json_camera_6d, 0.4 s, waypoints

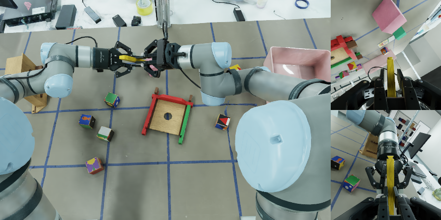R -97 -183 749, -88 -7 47, 3 -100 -9, 14. L -104 -187 791, 93 0 36, 3 -100 -9, 28. Camera 801, -4 -41 -91
{"right": {"position": [-0.097, -0.183, 0.749], "rotation": [-0.476, 0.064, -0.877, 0.029, -0.996, -0.088], "gripper": 0.014}, "left": {"position": [-0.104, -0.187, 0.791], "rotation": [-0.357, -0.092, 0.930, 0.031, -0.996, -0.087], "gripper": 0.028}}

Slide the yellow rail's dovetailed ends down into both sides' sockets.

{"right": {"position": [-0.097, -0.183, 0.749], "rotation": [-0.476, 0.064, -0.877, 0.029, -0.996, -0.088], "gripper": 0.000}, "left": {"position": [-0.160, -0.186, 0.770], "rotation": [-0.356, -0.091, 0.930, 0.031, -0.996, -0.086], "gripper": 0.028}}
